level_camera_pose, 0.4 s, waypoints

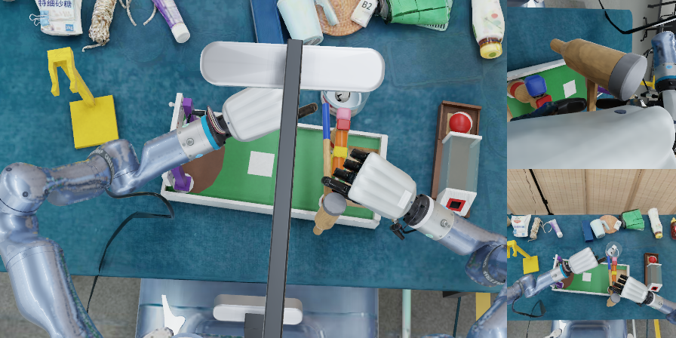R 124 1020 274, -77 61 16, -59 -79 15, 11, tips -5 99 109, -22 107 140, -25 79 89, -39 79 74, -58 82 68. L 76 994 390, 67 73 13, 72 -68 14, 40, tips 4 92 125, 24 125 145, 24 77 86, 39 75 74, 56 75 66. Camera 1244, 0 96 28, 100 0 0
R531755318423561516441421515011t500500500i500500500m500500500r500500500l500500500 L519749347567573513572432514040t500500500i500500500m500500500r500500500l500500500

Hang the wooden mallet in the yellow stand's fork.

R525750323414549515452413514000 L519749347567573513572432514048
